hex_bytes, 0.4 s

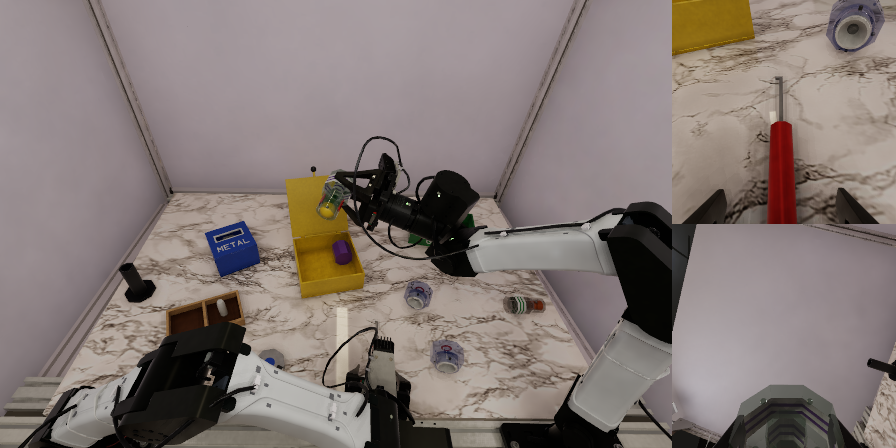R 13 317 479, -92 -22 32, -12 95 30, 50. L 92 614 278, 12 49 86, 99 0 -14, 66. Camera 643, 1 65 76, 100 -2 0

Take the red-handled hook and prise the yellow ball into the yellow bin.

7FB90E80C83172049FEB47DC7C589C82C80281F4B9
